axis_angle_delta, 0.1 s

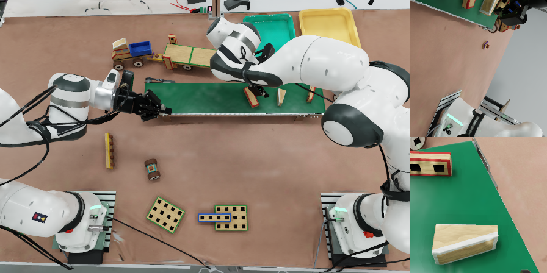R 477 -218 139, -25 -66 -71, -94 34 2, 83. L 318 164 271, -11 -94 -32, 40 -34 85, 0. Camera -22 4 1024, 31 4 -95, 1 -100 -4

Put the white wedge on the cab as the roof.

right position: -0.9 -2.5 -2.2; rotation: -0.16 -0.99 0.02 0.9; gripper: 8.3
left position: 0.0 0.0 0.0; rotation: 0.23 0.50 -0.84 0.1
